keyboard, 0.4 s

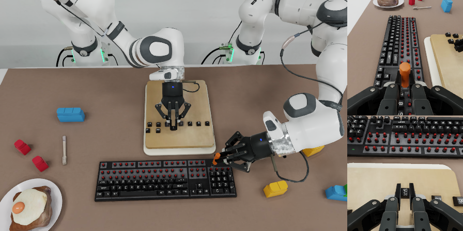R 15 809 534, 4 67 -74, -100 0 -6, 16. L 158 746 375, -83 55 -2, -4 -1 100, 14. Camera 876, 2 81 59, 100 -2 0

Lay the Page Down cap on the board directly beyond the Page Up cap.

R> a4 f4 x5 L> f1 x14
